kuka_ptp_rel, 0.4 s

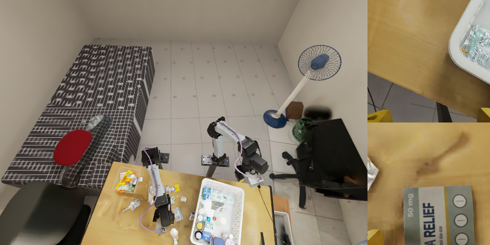R joints 20 113 74 -27 9 19, 430 -108 22, 42 -2 -91, -4 -100 1, 71. L joints 38 68 85 -84 8 16, 198 354 265, 40 14 -91, 33 -94 0, 54. Camera 482 18 1269, -54 -3 -84, -6 100 0

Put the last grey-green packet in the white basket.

R: PTP_REL {A1 0.01, A2 -0.12, A3 -0.46, A4 0.53, A5 0.05, A6 -0.08}
R: GRIP(71.6)
L: GRIP(55.3)
